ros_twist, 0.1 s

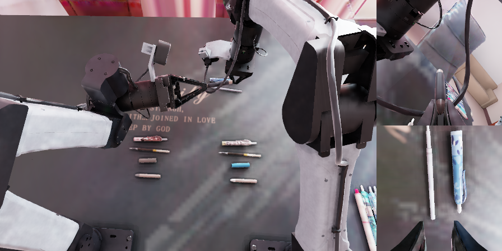R 443 -103 62, 1 0 -100, 99 -14 1, 25. L 323 -5 178, 23 -97 -1, -64 -16 75, 9. Camera 59 -11 557, 41 6 -91, 7 -100 -3

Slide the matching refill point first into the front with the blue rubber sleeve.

right_twist: {linear: {x: 0.000, y: 0.000, z: 0.000}, angular: {x: 0.00, y: 0.00, z: 0.00}}
right_gripper: {position: 0.026}
left_twist: {linear: {x: 0.000, y: 0.000, z: 0.000}, angular: {x: 0.00, y: 0.00, z: 0.00}}
left_gripper: {position: 0.000}
